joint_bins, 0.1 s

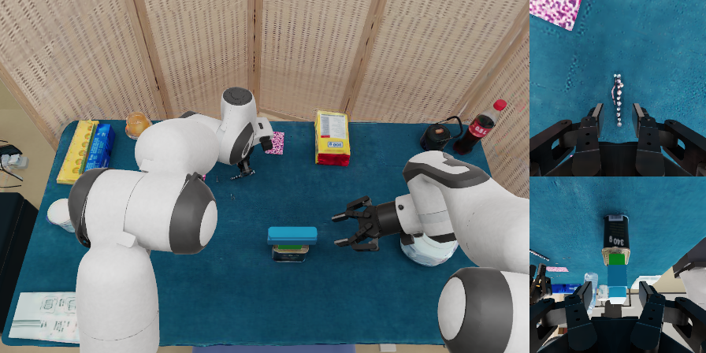R joints -7 1 -4 -148 59 112 -12, 388 -152 173, -5 82 -57, -100 -6 1, 54. L joints -5 36 -8 -106 7 141 8, 625 112 55, 0 0 -100, -94 -35 0, 32. Camera 7 41 1109, 49 0 -87, 4 -100 2

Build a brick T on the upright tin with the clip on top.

128 128 128 128 128 128 128 161 128 130 128 129 128 129 128 98
